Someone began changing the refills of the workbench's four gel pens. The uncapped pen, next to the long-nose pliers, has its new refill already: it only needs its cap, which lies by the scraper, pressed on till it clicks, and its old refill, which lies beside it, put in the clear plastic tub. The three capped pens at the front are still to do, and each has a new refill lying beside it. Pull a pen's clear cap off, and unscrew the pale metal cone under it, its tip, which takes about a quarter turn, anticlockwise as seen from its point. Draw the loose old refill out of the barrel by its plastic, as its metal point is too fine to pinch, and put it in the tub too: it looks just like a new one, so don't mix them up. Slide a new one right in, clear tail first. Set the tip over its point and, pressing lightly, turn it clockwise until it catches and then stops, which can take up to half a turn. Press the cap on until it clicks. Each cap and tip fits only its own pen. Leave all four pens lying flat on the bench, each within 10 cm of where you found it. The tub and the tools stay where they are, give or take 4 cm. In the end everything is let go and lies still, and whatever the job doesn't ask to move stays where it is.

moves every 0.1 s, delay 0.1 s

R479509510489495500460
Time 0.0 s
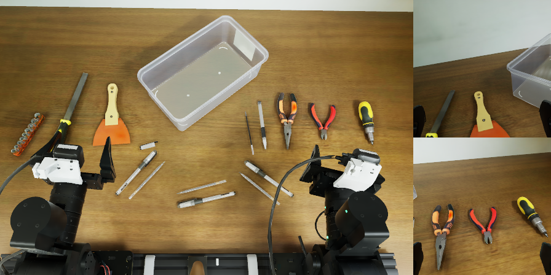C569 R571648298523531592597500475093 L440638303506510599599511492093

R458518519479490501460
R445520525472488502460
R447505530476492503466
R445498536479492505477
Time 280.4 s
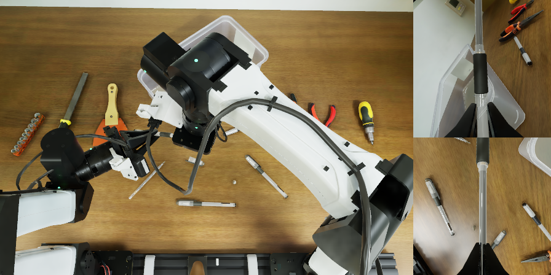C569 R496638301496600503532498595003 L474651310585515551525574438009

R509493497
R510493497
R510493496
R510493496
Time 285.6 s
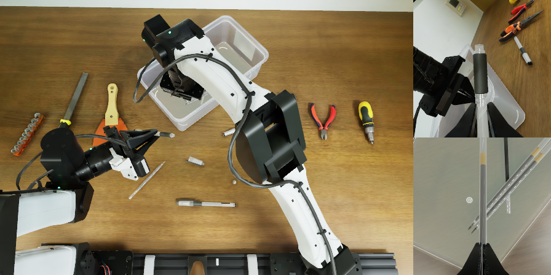C569 R489672345506599515594499467003 L474651310585515551525574438009

R495510501
R496508499
R496502499
R496498500
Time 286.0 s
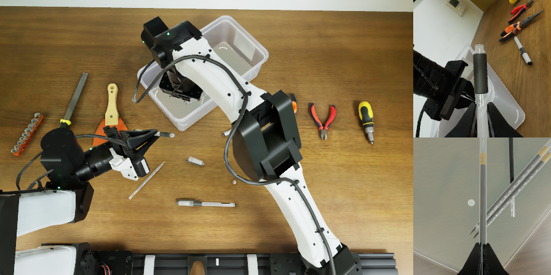C569 R489674345506599513594498467003 L474651310585515551525574438009

R497498501
hold
R501502500
R502502500
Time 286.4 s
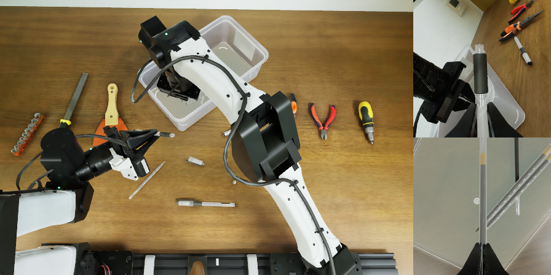C569 R488674346506599514594499467003 L474651310585515551525574438009

R501501500
R501500500
hold
R501500500500500500514
R501500500500500500513
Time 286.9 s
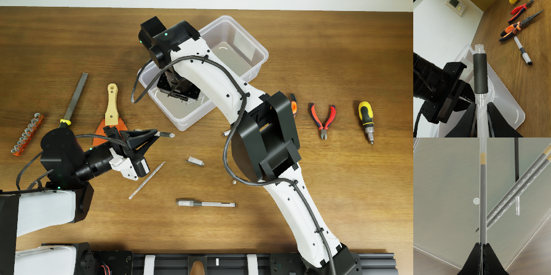C569 R488674346506599514594499467005 L474651310585515551525574438009

R501500500500500500509
hold
hold
hold
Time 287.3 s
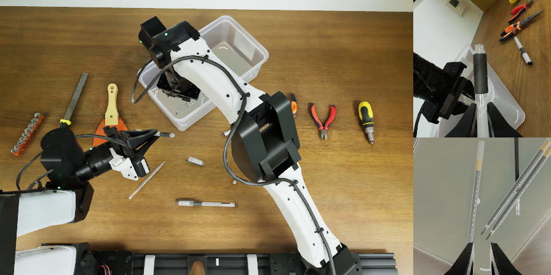C569 R488674346506599514594499467015 L474651310585515551525574438009

hold
hold
R502477500511500496500 L488500503500495500492
R503454501523500493500 L475500505500491500492
R503427500533500490500 L463500506500487501492
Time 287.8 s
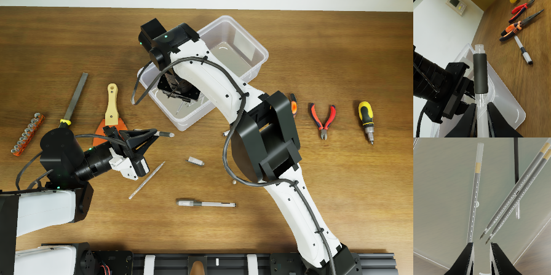C569 R488675345509598518594498467015 L473652311583515553526574438009

R501403503540500490500 L458500504501486501492
R502419501533489495500 L457499502502486501492
R505449496522478496500 L458502501501486501492
R508478487510466493500 L459503499500486501492
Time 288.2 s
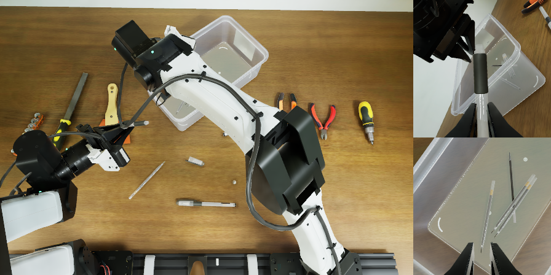C569 R484653345509585551596505474015 L458651315572515568537574444009

R504492482504458492500 L459504499500486502492
R499494478502452493500 L459503500501486502492
R495492477501449495500 L459502501501486502492
R494491477501448496500 L458502503501485502492
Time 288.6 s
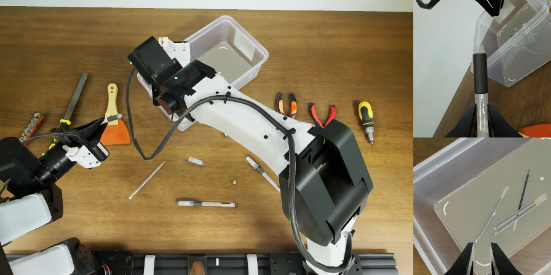C569 R484653340492582557599501512015 L443651318558516580546574451009

R492491478501447498500 L457501504501485502492
R490493476501446499500 L471501504501490502492
R488492475501446500500 L484499503501495502492
R487491474502445501500 L493500501501498502492
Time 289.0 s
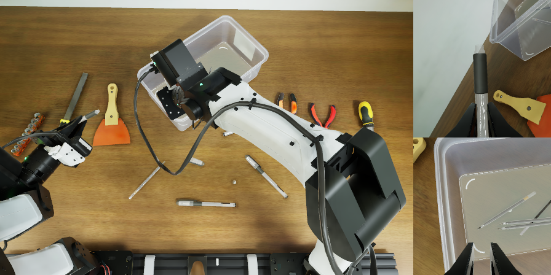C569 R482654335470584546582499557015 L432652319547517587552574458009

R487490473502445502500 L495500501
R488490471502445503500 L496501500
R486489473503445505500 L496501500
R482486478504445507500 L496501500
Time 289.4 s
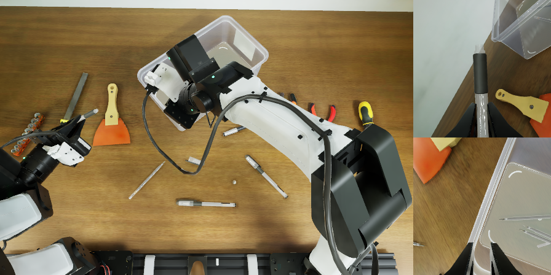C569 R481656326454586522544501590015 L431652319546517587551575458009

R481489480504445507500 L498501500
R483492481503445508500
R483491483504446509500
R484491485505447511500
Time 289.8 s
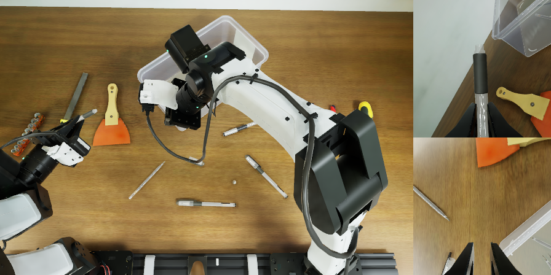C569 R478657318451587492494506600015 L431652319546517587551576459009

R484492486505447512500
R484494486505447512500
R484498487504447512500
R477512472505460512511
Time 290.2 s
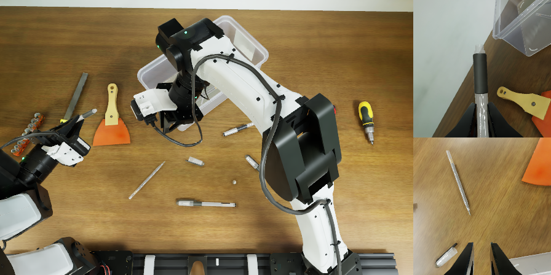C569 R477657313461585465447510584015 L431652319545517588551576459009

R470527458505474513511
R473537444501486509505
R479533439498493505500
R486522457498498505500
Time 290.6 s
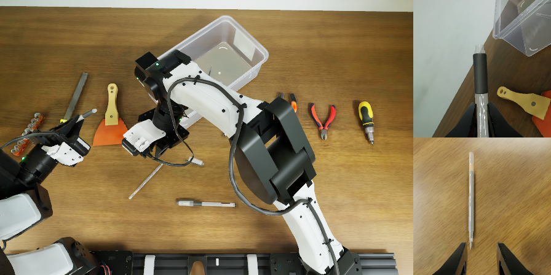C569 R467675299466585459424501564025 L430652319545517588551576459009

R492517474497502503500
R496504489497503503500
R497494494497502503500
R497489495497501504500
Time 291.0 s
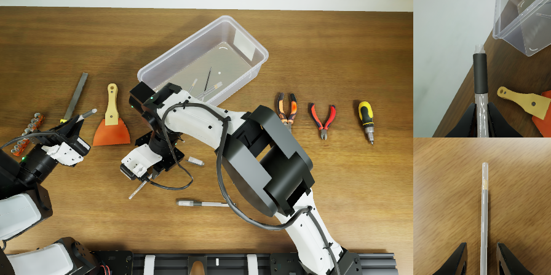C569 R466682293466585459424501565025 L430652319545517588551576459009

R497489495497501504500
R497489495497501504500
R496489495498501504500
R496489496498500504500
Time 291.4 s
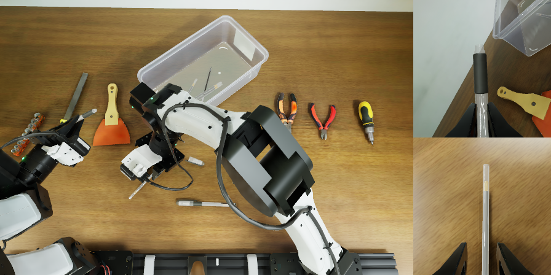C569 R466682293465584458424502565025 L430652319545517588551576459009

R497489498
R498492499
R499495500
hold
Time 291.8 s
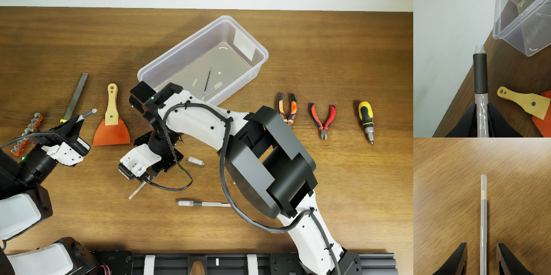C569 R465679292463582457424500566025 L430652319545517588551576459009

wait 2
R499506499
R497512498501500499500
R498517497
R500521495
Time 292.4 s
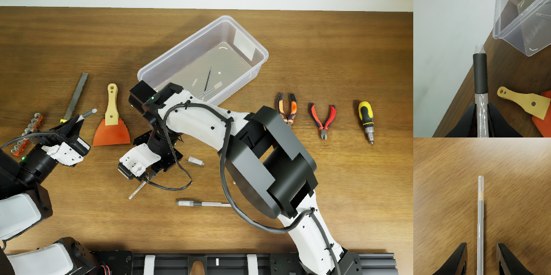C569 R464679293461582458424498565025 L430652319545517588551576459009

R502523495499500497500
R504524495499500496500
R504522495498500496500
R504520495498500496500
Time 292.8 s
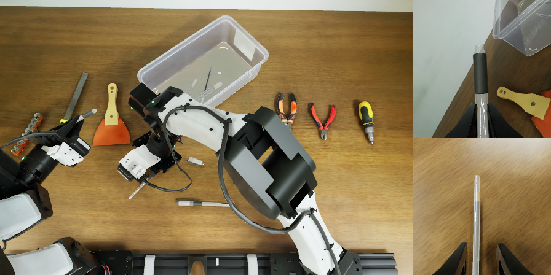C569 R463681293460582459424496565025 L431652319545517588551576459009

R504519495498500496500
R504519495498500496500
R504519495498500496500
R504518495498500496500
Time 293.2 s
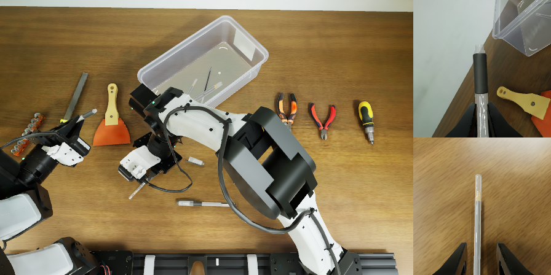C569 R463681292460582459424496565025 L431652319545517588551576459009

R504517495498500495500
R504514497498500496500
R502508499
R501503500
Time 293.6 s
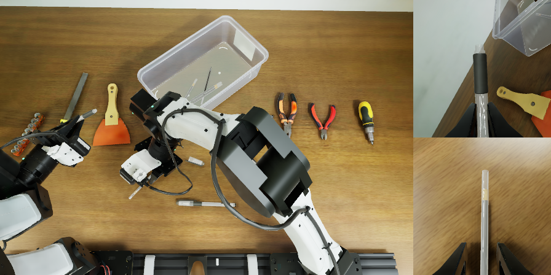C569 R464685291463582457424499565025 L431652319545517588551576459009

R501503501
R501503501500500499474
R501503501500500499474
R501502502501500499493
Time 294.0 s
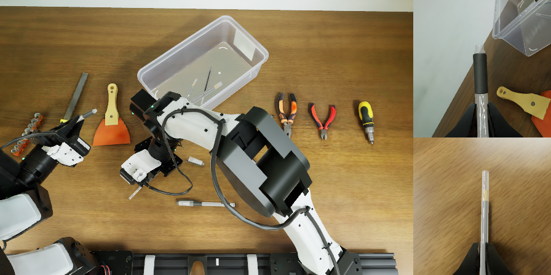C569 R464685291463582457424500565005 L431652319545517588551576459009

R501502502
R501502502
R501502502
R501502502
R501502502
R501490502
R501478501
R509463504503508496498
R512448509505516496498
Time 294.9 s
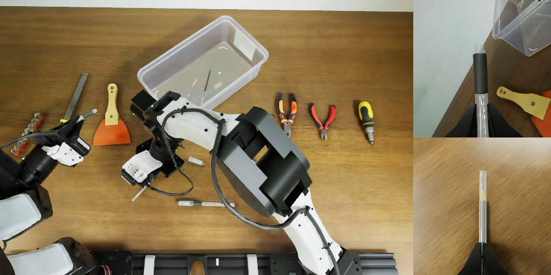C569 R466685290466583456425504565003 L431652319545517588551576459009

R524432512508528492498
R535422513508536490498
R542423514507542487498 L504500500500501500492
R547429516507546485498 L508500499500503500492
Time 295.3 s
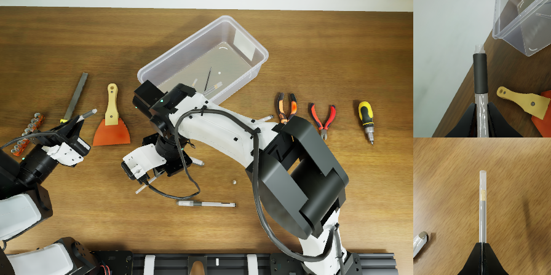C569 R473669291468590469442507581003 L431652319545517588551576459009

R549434515507547484498 L529499496500510500492
R550436514507548484498 L547499492500517500492
R549434516509548485498 L561497490501522500492
R546429520512548486498 L563496489502524500492
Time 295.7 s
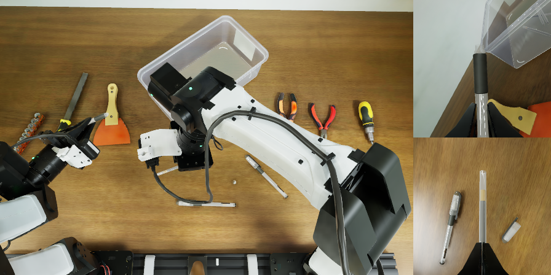C569 R492651292484598486491513599003 L442653317556517581546575452009

R533435522514542490498 L564496488501525500492
R522446521514536494498 L563495487502525500492
R510465517510525498498 L563495487502524500492
R502477512507515502498 L562494488502524500492
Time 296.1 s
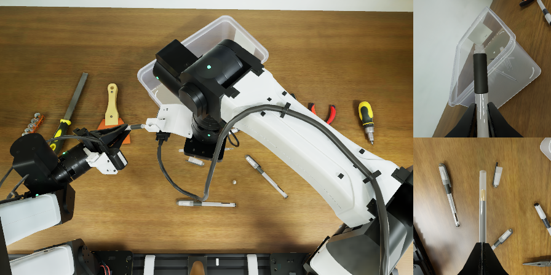C569 R500638297495600498523503597003 L460653313574517565533575442009

R494487509505508503498 L540496494501516500492
R490492508503505503498 L518494502501507500492
R487495508503503504498 L506492506
R484495507503502504498 L504492506
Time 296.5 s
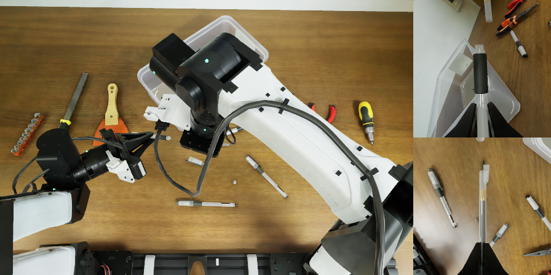C569 R500638299498600501533500595003 L472653309584518552523574437009

R486491505503501505498 L504493505
R490488504503501505498 L503493505
R493485503504501506498 L502494504
R493484503504500506498 L501496502
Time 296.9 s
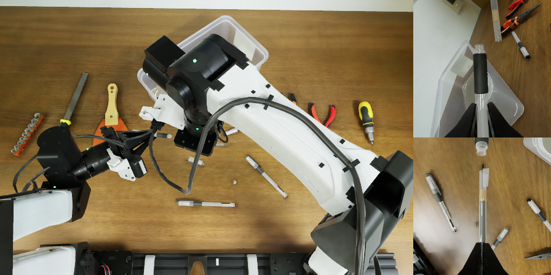C569 R498640300499600500534500594003 L472652310584517551522575438009

R494485502504500506498 L501497501
R494485502503500506498 L501498500
R495486501503500505498 L500498500
R497487500502500504498 L500498501
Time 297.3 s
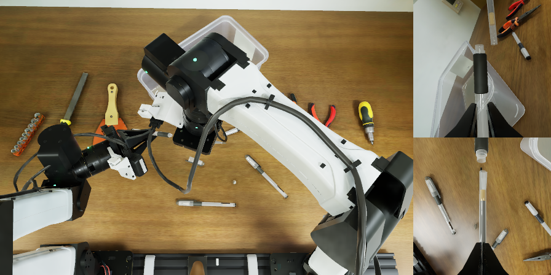C569 R497639301497600502534499594003 L473652310584517551522575438009

R498490499501500503498
R499492498501500503498
R500494497
R501497497
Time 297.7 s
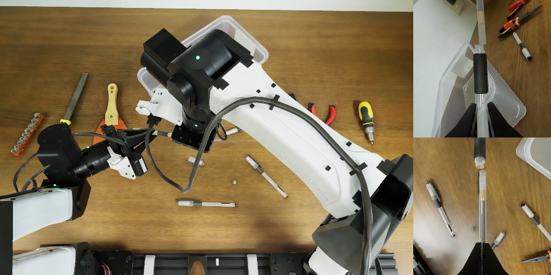C569 R496637302495600504534498594003 L473652310584517551522575438009

hold
R500503499
R501504499
R501504499
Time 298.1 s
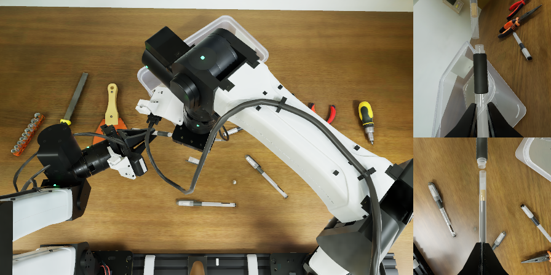C569 R496635301493600504534498594003 L473652310584517551522575438009

R501504500
R501504499
R501504499
R501504499
R501503499
R501503500
R500502500
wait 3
R499502501
R497503501
R495504502
R494505502
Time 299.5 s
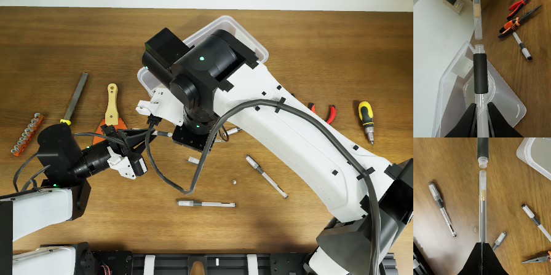C569 R496636301493600504534499594003 L473652310584517551522575438009

R493506504
R493506504
R494505504
R495502503
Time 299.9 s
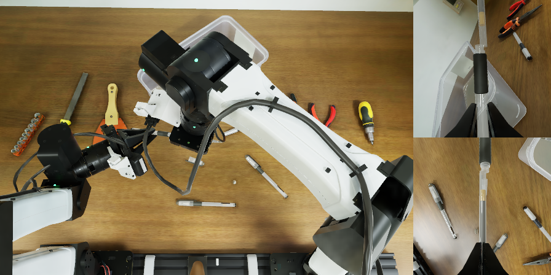C569 R495637301494600503534499594003 L473652310584517551522575438009

R496501503
R497501503
R497501504
R497501504
R497500503
R497498503
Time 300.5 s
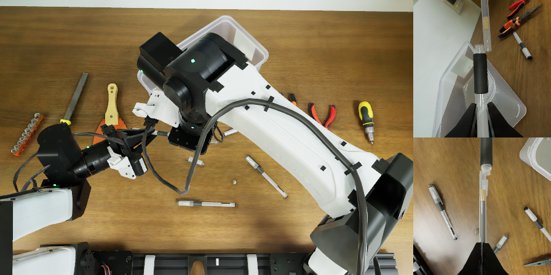C569 R494638301495600503534499594003 L473652311584517551522575438009

R498496503
R498496503
R499497502
R499498501 L501501498
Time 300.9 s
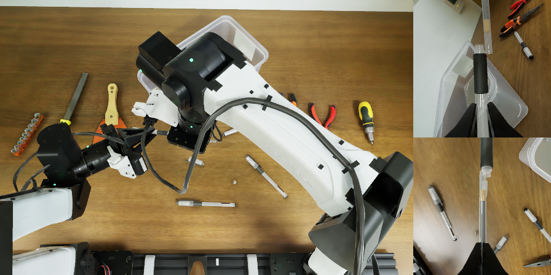C569 R494638302494600503534499594003 L473651311584517552523576439009

R499498501 L501501498
R499498501 L501501498
R500498501 L501501498
R499498501 L501501498
R499498501 L501501498
R500498501 L501501498
L501501498
L501501498
L501501498
L501501498
L501501498
L501501498
L500501498
R503497500 L500501498
R506495499 L501501498
R506495498 L501501498
R508493498 L500501498
R510492497 L500501498
R509492497 L501502497
R508493497 L501503497
R505495498 L501504497
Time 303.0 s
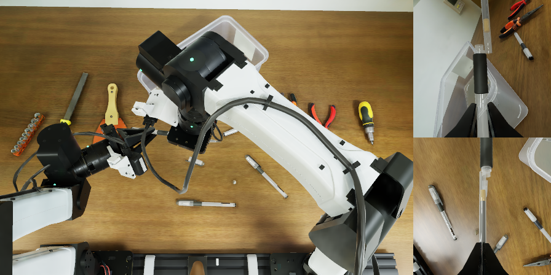C569 R494638301494600503534499594003 L473651311584517551523575438009

R502496499 L501505497
R502496499 L501505497
R503496500 L501505498
R504496501 L501505498
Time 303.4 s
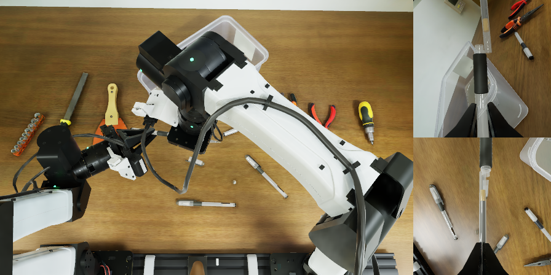C569 R494638301494600502534500594003 L473651310584516552523576439009

R504496501 L501505498
R504496501 L501505498
R503496500 L501504498
R503496500 L501504498
